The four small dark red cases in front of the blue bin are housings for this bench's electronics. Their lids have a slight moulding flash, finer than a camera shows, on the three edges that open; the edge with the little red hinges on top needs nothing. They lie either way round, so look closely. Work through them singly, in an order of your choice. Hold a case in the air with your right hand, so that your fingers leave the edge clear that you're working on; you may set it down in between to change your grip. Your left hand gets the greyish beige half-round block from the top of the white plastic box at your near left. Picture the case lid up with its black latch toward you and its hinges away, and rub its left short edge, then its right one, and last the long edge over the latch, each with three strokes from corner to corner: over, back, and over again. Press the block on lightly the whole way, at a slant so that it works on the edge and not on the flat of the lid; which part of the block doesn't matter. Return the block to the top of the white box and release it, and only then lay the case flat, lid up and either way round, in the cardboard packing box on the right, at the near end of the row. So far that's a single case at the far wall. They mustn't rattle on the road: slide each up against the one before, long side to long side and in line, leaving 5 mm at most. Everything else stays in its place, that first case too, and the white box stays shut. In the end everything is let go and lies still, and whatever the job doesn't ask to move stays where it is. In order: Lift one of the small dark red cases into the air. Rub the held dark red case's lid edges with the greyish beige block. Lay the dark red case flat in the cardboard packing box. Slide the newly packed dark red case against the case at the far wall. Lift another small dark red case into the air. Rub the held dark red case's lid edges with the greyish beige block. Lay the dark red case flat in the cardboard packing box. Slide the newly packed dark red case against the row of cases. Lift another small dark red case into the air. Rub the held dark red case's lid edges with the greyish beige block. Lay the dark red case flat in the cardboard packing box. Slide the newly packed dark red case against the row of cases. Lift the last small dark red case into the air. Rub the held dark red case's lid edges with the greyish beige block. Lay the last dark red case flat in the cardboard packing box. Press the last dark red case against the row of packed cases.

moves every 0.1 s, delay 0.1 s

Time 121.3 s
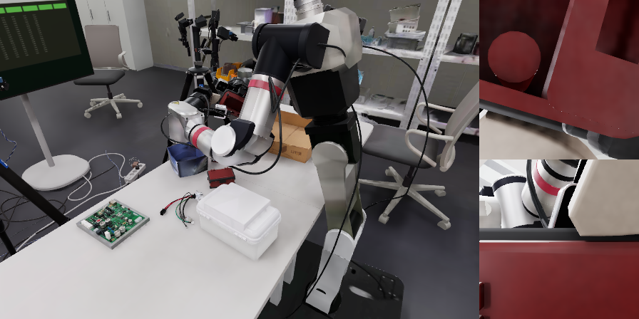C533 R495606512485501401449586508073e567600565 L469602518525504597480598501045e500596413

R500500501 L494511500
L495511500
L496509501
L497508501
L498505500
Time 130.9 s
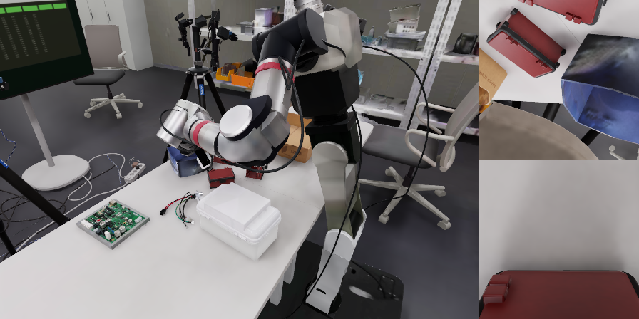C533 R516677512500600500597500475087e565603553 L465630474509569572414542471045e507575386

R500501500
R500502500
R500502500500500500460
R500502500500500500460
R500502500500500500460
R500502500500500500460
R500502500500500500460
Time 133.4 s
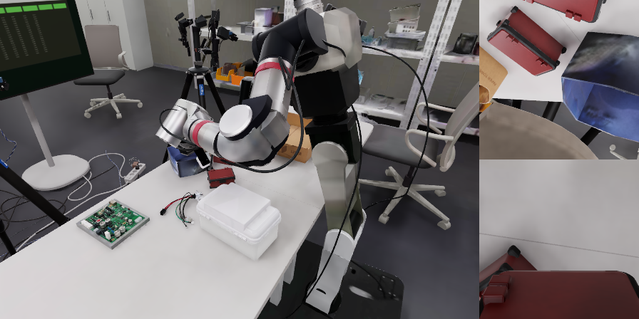C533 R502652512484598488588509454072e562600560 L464629474509569572414542471045e507575386

R444454503479524516490 L489495497
R443453502477523516490e498500500 L491499505
R443453501475521516490e496500498 L494504513
R445455503475519515490 L499510522
R448457503475517513490 L503515528
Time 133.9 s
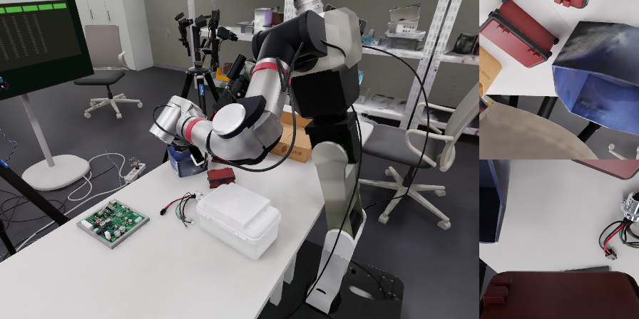C533 R473628513448578464559503419072e562600560 L460628477509569572414541471045e503576389

R460467503479512510490 L504514529
R468474502483509508490e492495503 L502511527
R481484501490505505490e493493511 L498505520
R491492502496502502490 L496500513
R497498501 L496499507
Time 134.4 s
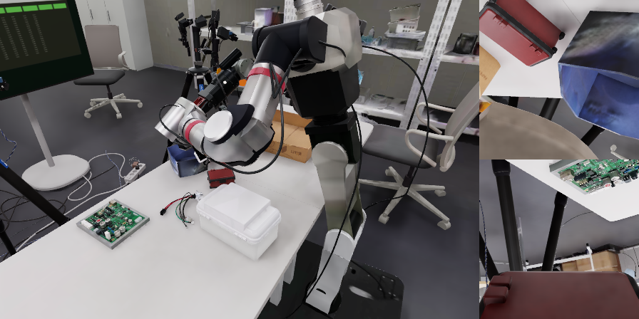C533 R456615513431557455545484412072e559599559 L460633490509569572414541471045e498582396

R498498500 L498500503
R499498500e498496509
R499498500e498496509
hold
hold
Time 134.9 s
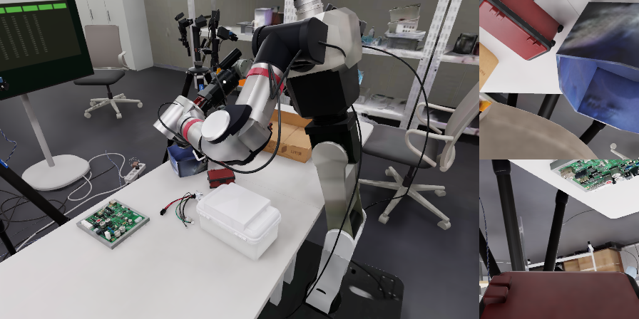C533 R456614513431556455544483412072e558598561 L459633491509569572414541471045e496582397

hold
hold
L499501501
L498501502
L498501503
L499501503
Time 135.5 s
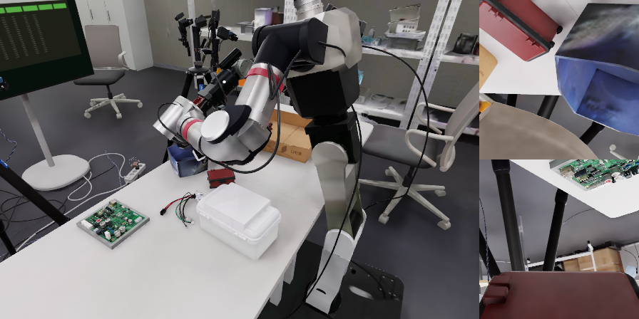C533 R455614513431556455544483412072e558598561 L459633491509569572414541471045e496582398

L499500502
L498499501
L498498501
L498498502
L498499502
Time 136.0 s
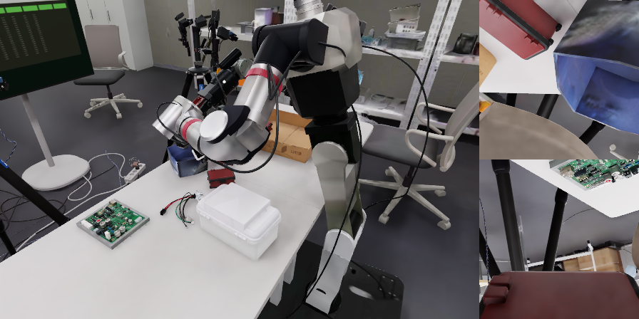C533 R455614513431556454544483412072e558598561 L458633492509569572414541471045e495583399

L498499501
hold
L499499501
L498498501
L498498501
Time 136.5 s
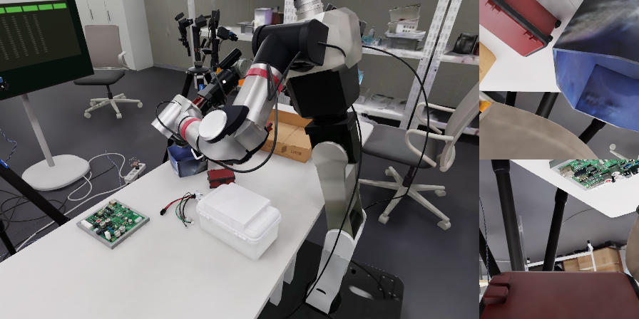C533 R455614513431556454544483412072e558598561 L457633493509569572414541471045e495583399

L498498501
L500500500
hold
hold
hold
hold
hold
R501501499
R501501499
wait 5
R501501499
hold
hold
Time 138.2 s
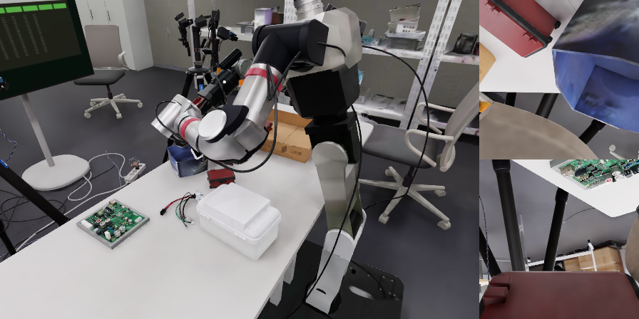C533 R456614513431556455544483412072e559598561 L457633493509569572414542471045e495583399

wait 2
L501499501
L502498502
L505495504
L507494505
L508493505
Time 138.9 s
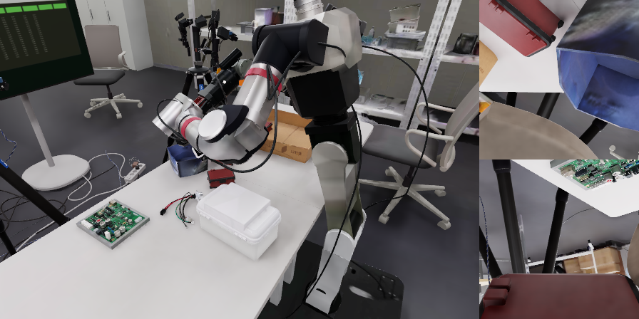C533 R456614513430556455544484412072e559598561 L459632494509569572414541471045e495582399

L508493504
L507494505
R501500499 L507494505
R501500499 L508493505
L508493505
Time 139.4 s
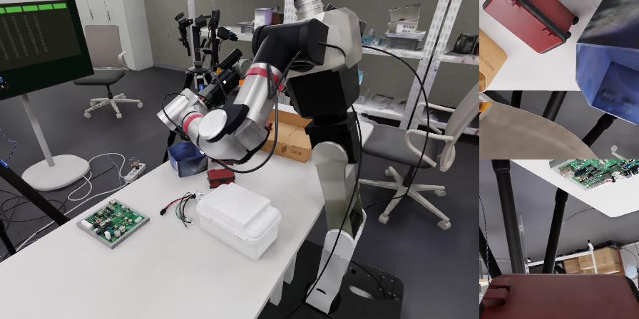C533 R456614513431556455544483412072e559598561 L462629496509569571414541471045e495582398

L507494506
L507494506
L507493506
L508493506
R500500500 L508493506
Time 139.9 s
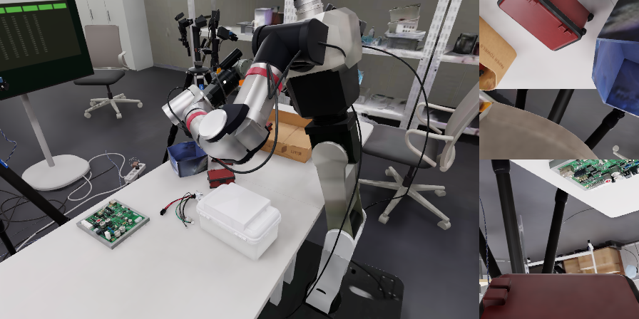C533 R456614513431556455544483412072e559598561 L466626498509570571414541471045e495582398

L508493506
L507493506
L507493506
L507493506
L508493507
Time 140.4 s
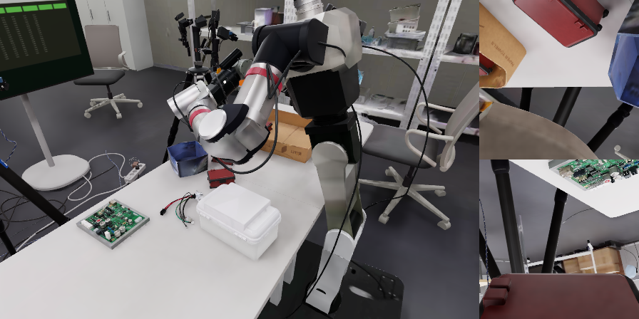C533 R456614513431556455544483412072e559598561 L470623500509570571414541471045e495582398

L508492507
L507492506
L507493506
L507493506
L506494505
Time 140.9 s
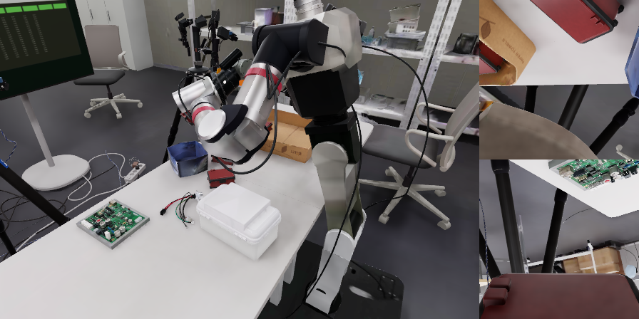C533 R456614513431556454544483412072e559598561 L474620503509570571414541471045e495582399

L504496504
L502497503
L500498502
L499499502
L499499502
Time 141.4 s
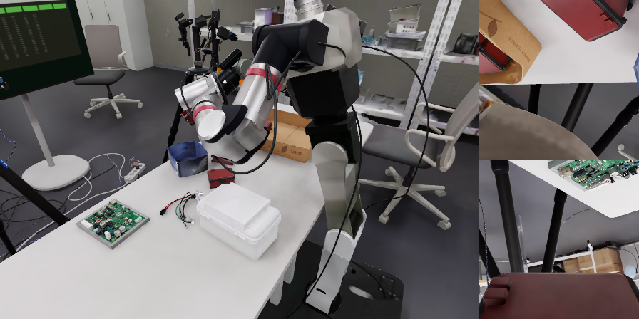C533 R456614513431556454544483412072e559598561 L475619504509569571414541471045e495583399

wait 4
L498500500
L497501500
L494503498
L491505496
R499499500 L489507494
L487508493
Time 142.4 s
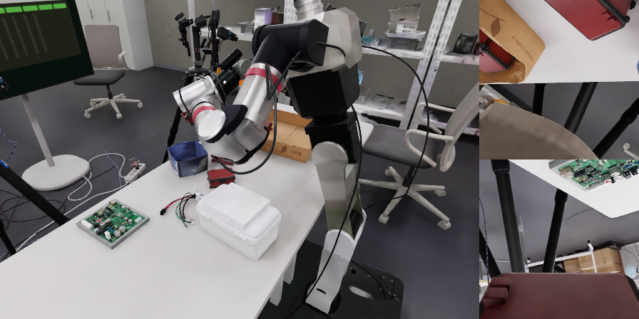C533 R456614513431556455544483412072e559598561 L474619503511568572414542473045e495583399

L488508493
L488508493
L489508493
R500499501 L489508493
L489508493
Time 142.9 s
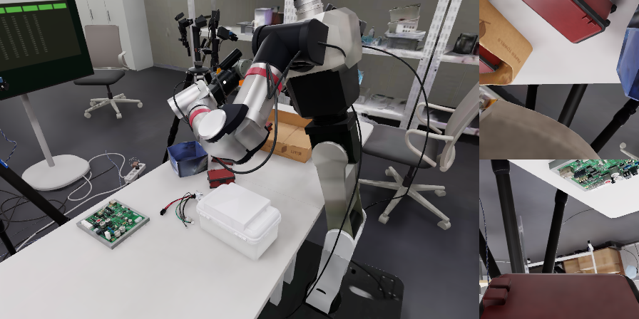C533 R456614513431556455544483412072e559598561 L470623501510568572414542472045e495582398

L489508493
R499499501 L489508494
R499500501 L489507494
L489507494
L489507493
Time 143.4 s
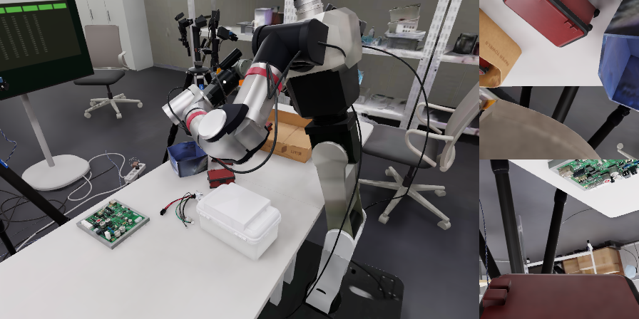C533 R456614513431556454544483412072e559598561 L466626499510569572414542472045e495582398

L489507493
L489507494
L490507494
L490507494
L490507494
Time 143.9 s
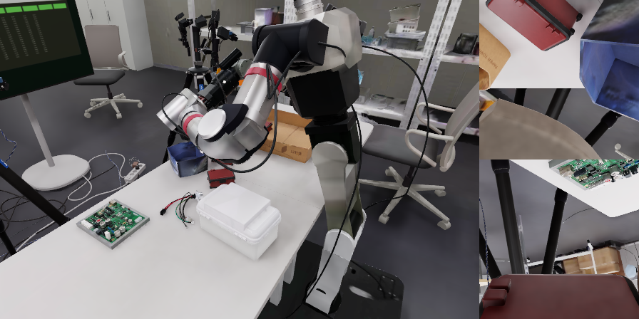C533 R456614513431556454544483412072e558598561 L462629496510569572414542472045e494582398

L490507494
L490507494
L490507495
L492505496
L494504496
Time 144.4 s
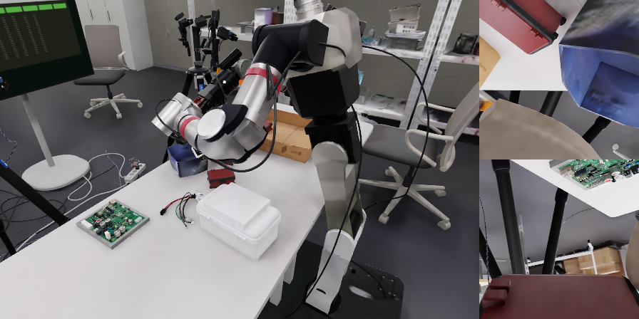C533 R455614513431556455544483412072e558598561 L458632494510569572414542472045e494582399

R501500499 L496502497
L497501498
L498501499
L498501499
L498501499
L498501499
L498501498
L498501498
L499500499
L501499500
R500500500 L504497502
L506495504
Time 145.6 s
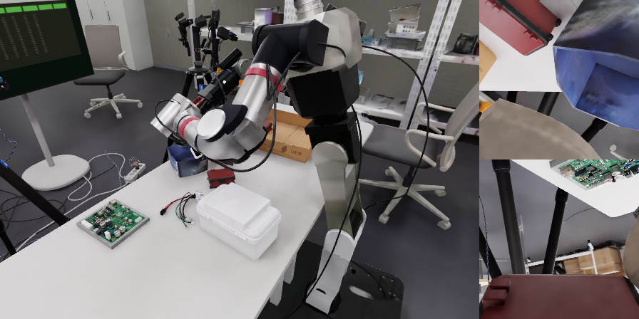C533 R456614513431556455544483412072e559598561 L457632493509569572414542471045e494582399

L508493505
L509493506
L509493506
L510493506
L509493505
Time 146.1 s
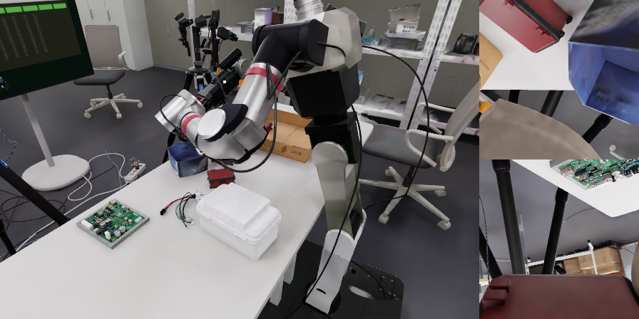C533 R456614513431556455544483412072e559598561 L461629495509569571414541470045e494582399

L509493505
L509493505
L509493506
L509493506
R499500501 L509493506
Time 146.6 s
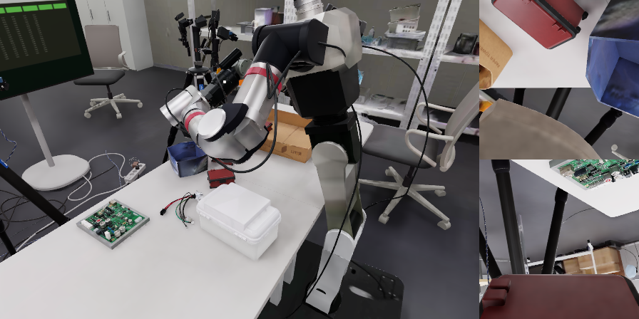C533 R456614513431556455544483412072e559598561 L465626498509569571414541470045e494582398

L509493506
L509493506
L510493505
L510493505
L509494505
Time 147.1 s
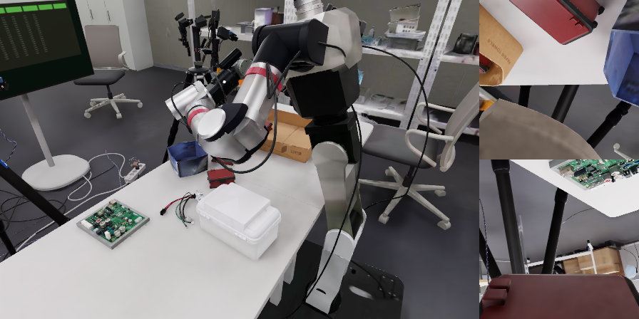C533 R456614513431556454544483412072e558598561 L469623500509569572414541471045e494582398

L509494506
L509493506
L509493505
L509494505
L510494505
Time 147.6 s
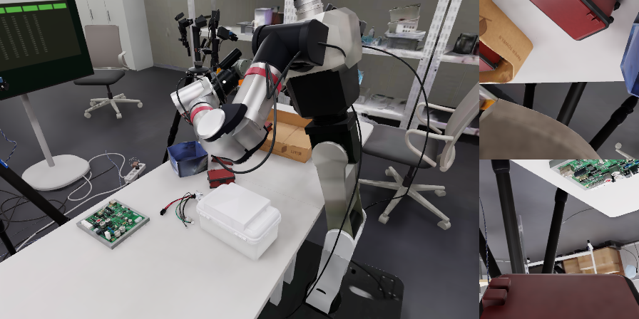C533 R455614513431556454544483412072e558598561 L472620503509569572414541470045e494582399

L508495504
L505497503
L503499502
L502499501
hold
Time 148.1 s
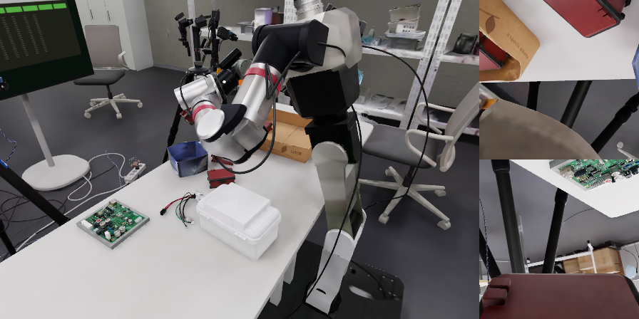C533 R455614513431556454544483412072e558598561 L474618504509569572414541471045e494582399

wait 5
L503502497
L505503493
R501500501 L508508484498500499490
R501500503501500500490e500495510 L510512476496499498490
R509502512504499499490e505494517 L504514466490494496490
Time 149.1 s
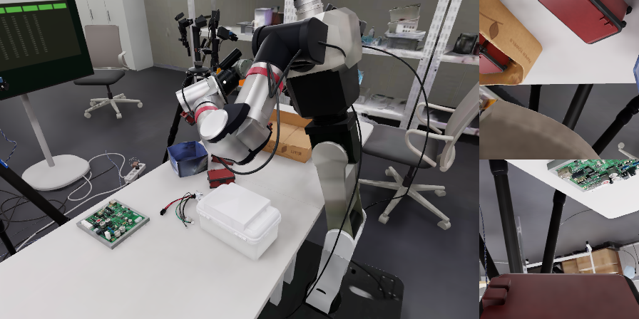C533 R456615513431556454544483412072e559598562 L477620500509569571414542470045e497581396

R516503518507498498490 L499515459486490494490
R526507529510497496490 L499519446480486493490
R533509537512496495490 L502523435476483492490
R538511543513496494490 L507526430474482493490
R541511544513495494490 L511528427474481494490
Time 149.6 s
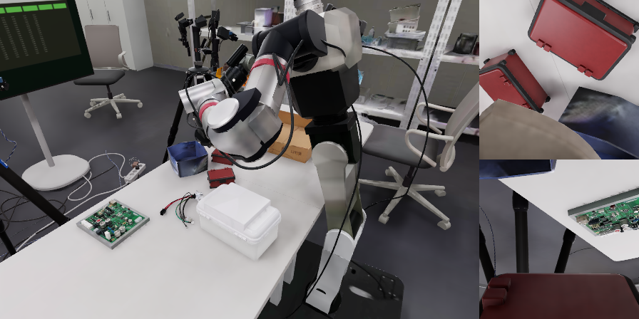C533 R468618527438568461549495413072e566594574 L478628475505588548430537439045e503571386

R541511546513495493490 L517530426475481495490
R541511546513495492490 L522532426475481496490
R541511546512494492490e530483520 L524530436479484498490e518481487
R542511545511494492490e530483517 L525528445483486499490e515484490
R542511545511494491490 L520525460487491499490
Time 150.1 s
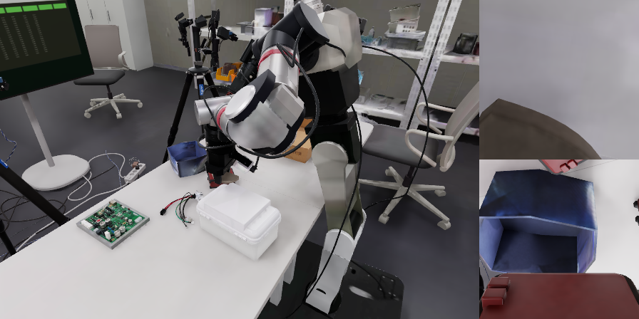C533 R490625551452583473558508419072e581584588 L488643441500599510458509410045e513562378

R542511545511493491490 L514523473492494499490
R542511546510493491490 L507519486496497500490
R542512545509493491490 L504517493e497503502
R542512546509494490490 L501511497e492500502
R542512546509494490490 L500507496
